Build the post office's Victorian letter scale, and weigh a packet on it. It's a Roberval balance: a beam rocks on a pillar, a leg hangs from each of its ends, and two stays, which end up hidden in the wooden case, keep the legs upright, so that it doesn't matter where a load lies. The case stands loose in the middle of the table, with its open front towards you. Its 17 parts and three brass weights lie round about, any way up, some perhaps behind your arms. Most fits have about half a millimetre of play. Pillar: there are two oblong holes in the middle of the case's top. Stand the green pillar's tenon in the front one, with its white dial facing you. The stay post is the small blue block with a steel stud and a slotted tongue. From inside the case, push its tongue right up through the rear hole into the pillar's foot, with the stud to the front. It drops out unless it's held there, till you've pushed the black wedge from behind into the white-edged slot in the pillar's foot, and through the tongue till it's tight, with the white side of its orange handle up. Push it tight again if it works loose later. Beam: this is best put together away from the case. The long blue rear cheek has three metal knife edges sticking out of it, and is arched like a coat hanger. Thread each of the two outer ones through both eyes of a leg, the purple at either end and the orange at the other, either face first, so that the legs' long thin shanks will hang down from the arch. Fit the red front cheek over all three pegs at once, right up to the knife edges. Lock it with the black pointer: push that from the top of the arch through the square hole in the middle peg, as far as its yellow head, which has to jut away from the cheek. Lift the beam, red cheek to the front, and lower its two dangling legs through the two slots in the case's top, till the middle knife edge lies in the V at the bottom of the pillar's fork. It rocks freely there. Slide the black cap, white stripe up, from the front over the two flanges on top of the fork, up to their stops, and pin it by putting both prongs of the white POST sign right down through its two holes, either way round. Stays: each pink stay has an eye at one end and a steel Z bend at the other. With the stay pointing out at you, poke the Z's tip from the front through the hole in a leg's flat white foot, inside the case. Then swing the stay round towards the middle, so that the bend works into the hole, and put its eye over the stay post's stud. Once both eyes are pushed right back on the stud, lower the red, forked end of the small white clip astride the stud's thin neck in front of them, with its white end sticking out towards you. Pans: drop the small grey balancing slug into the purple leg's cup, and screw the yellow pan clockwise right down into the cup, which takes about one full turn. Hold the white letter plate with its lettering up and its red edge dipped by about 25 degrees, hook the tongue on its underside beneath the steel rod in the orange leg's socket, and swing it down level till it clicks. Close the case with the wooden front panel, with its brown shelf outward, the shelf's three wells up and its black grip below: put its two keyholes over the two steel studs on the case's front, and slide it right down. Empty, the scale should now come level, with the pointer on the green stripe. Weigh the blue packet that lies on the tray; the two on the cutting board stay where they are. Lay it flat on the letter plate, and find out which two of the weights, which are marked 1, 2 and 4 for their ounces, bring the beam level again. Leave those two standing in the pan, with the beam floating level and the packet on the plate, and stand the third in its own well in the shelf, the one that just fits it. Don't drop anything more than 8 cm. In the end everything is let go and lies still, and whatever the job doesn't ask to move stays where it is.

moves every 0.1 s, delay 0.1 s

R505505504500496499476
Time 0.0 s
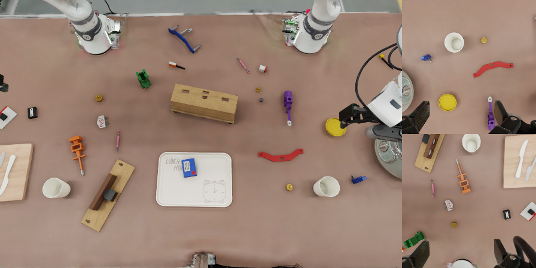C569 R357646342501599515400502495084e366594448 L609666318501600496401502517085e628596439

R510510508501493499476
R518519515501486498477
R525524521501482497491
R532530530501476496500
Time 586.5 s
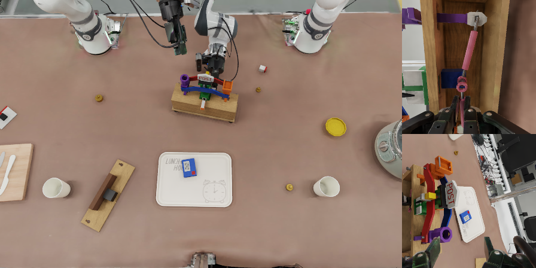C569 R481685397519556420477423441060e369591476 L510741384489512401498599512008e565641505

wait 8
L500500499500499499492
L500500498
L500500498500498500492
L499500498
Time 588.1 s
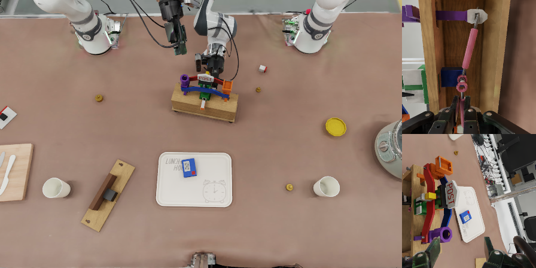C569 R481685397519556420477423441060e369591476 L511741384492512401498599512008e565640504

L498501497500498500492
L498500497500498500492
L498500497500497500492
L498500496
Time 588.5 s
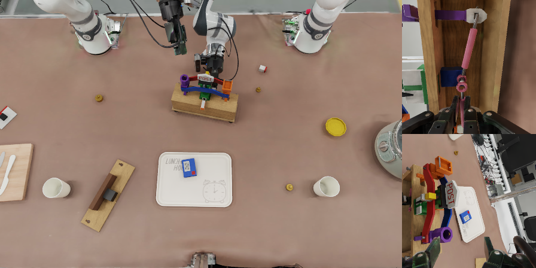C569 R481685397519556420477423441060e369591476 L511741384494512401498599512008e565640504

L498500496
L498500495500498501492
L497500495
L497500495500497501492
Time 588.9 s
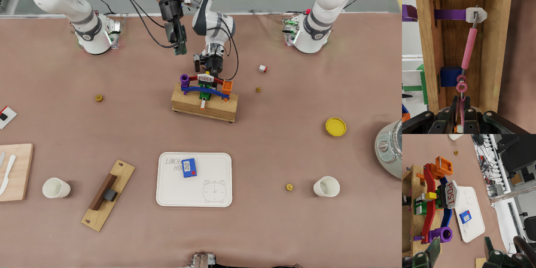C569 R481685397519556420477423441060e369591476 L511741384496512401498599513008e565640503

L497500495
L497500494
L497500494
L497500494
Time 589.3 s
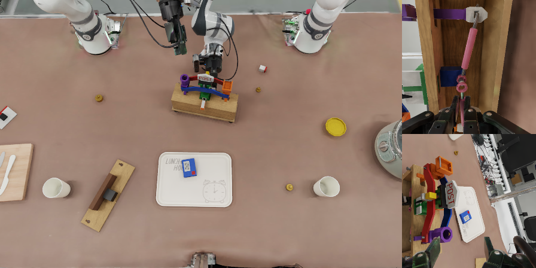C569 R481685397519556420477423441060e369591476 L511741384498513401498599513008e564640502

L497500494
L497500494
L497500495
L497500495
L498499495
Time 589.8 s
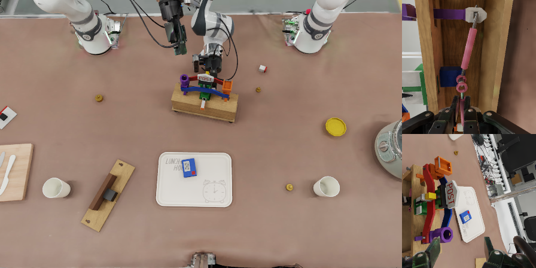C569 R481685397519556420477423441060e369591476 L511741384498513401497599513008e564640502

L498499495
L498499495
L498499495
L499500495
L500500498
